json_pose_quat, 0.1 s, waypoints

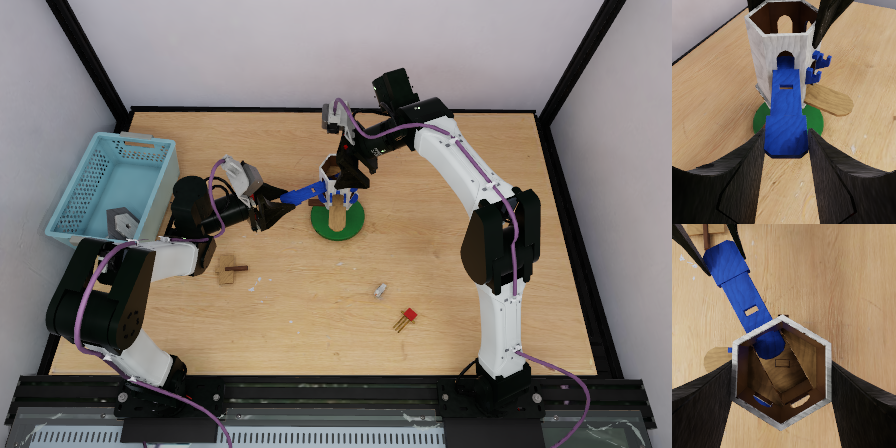R 417 -12 197, 3 81 -58, 100 -3 1, 70. L 360 94 173, 46 -88 -5, -89 -46 -2, 34. Camera -152 0 963, 50 -1 -87, 0 -100 1
{"right": {"position": [0.417, -0.012, 0.197], "rotation": [0.314, -0.638, -0.620, -0.331], "gripper": 0.070}, "left": {"position": [0.360, 0.094, 0.173], "rotation": [0.351, 0.617, -0.381, 0.592], "gripper": 0.034}}

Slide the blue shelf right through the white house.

{"right": {"position": [0.415, -0.011, 0.194], "rotation": [0.315, -0.638, -0.619, -0.332], "gripper": 0.059}, "left": {"position": [0.365, 0.086, 0.173], "rotation": [0.350, 0.620, -0.380, 0.591], "gripper": 0.000}}
